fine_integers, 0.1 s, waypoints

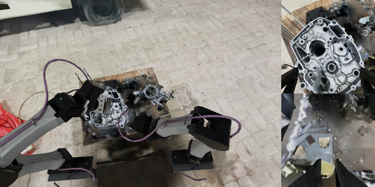R 208 -63 36, 61 15 -78, 32 -95 7, 20. L 240 131 232, 56 -15 -82, -27 -96 0, 90. Camera -118 -36 872, 52 -4 -85, -7 -100 0
20820,-6317,3576,-28767,-5044,-10308,2012,24039,13058,23172,28957,-3984,9174,8958

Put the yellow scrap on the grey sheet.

21249,-4136,5416,-27652,-4222,-11058,1746,24005,12999,23188,29049,-3977,9092,8926
